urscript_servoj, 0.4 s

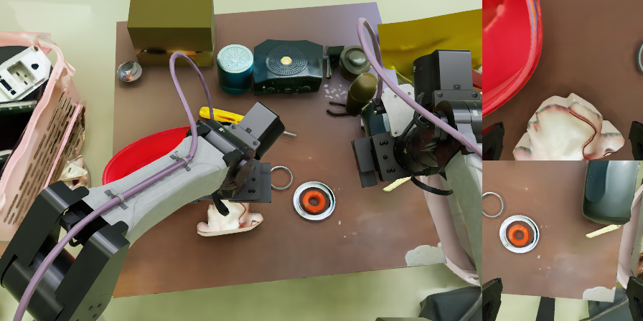R joints 0 76 72 -69 -2 -12, 275 -226 204, 28 3 -96, 21 -98 3, 90. L joints -40 101 68 -49 -7 -40, 275 24 74, 18 0 -98, 0 -100 0, 89. Camera -12 6 852, 40 0 -92, 0 -100 1
servoj([-0.0078, 1.3351, 1.2554, -1.2049, -0.0292, -0.2156]) # right
rq_move(0) # right
servoj([-0.7030, 1.7714, 1.1942, -0.8559, -0.1172, -0.6902]) # left
rq_move(1) # left

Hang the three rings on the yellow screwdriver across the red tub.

servoj([0.1375, 1.4614, 1.1150, -1.0596, 0.0048, -0.1976]) # right
servoj([-0.6345, 1.7548, 1.3013, -0.9006, -0.0316, -0.3613]) # left
